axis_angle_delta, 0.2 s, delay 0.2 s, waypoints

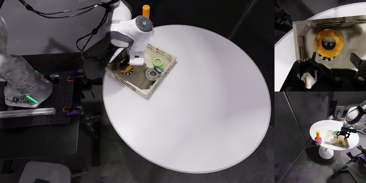R 468 121 54, -20 19 -96, 73 69 -2, 88. Camera 469 -437 826, 4 45 -89, 100 -8 0

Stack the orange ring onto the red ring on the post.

position: -0.4 -0.7 -0.4; rotation: 0.80 -0.02 0.60 1.4; gripper: 8.8
